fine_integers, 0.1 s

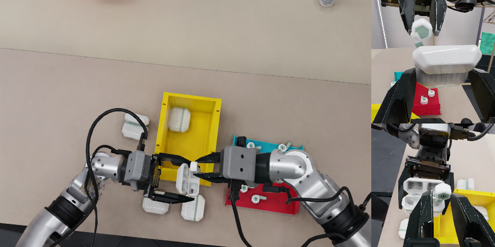R 272 16 205, -2 88 -47, 99 8 11, 16. L 254 28 158, -2 -99 12, -100 2 1, 53. Camera 107 15 1005, 29 4 -96, 15 -99 0
27244,1604,20481,-14606,-16852,-9876,1596,25361,2769,15790,11097,-11251,12384,5291

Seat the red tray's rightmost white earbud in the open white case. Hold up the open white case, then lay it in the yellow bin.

26973,1426,19408,-14606,-16922,-9929,940,25361,2769,15790,11098,-11252,12384,4629
